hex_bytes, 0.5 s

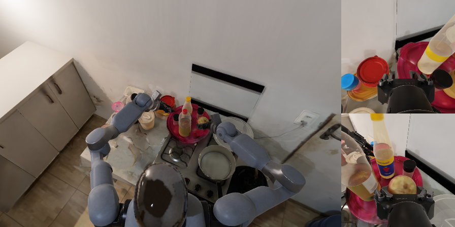R 181 1160 731, -29 71 64, 92 1 40, 81. L -15 1177 854, 57 74 36, 59 -7 -80, 43. Camera 1422, -2 82 57, 100 2 0

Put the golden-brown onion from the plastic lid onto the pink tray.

6B47DC9A48107E87E19AD800800800800800800955
